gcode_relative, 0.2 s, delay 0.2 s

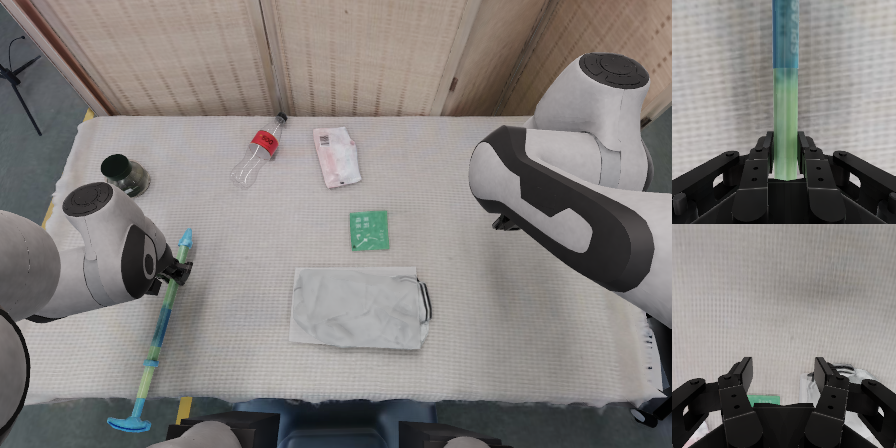R 462 -273 227, 0 0 -100, -100 -8 0, 55. L 346 376 51, -7 0 -100, 5 100 0, 20. Camera 132 1 854, 41 3 -91, 5 -100 -1

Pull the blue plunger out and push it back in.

T2 G91 G1 X-2.2 Y-1.1 Z-5.4 A0.0 B0.0 C0.0 S0.0
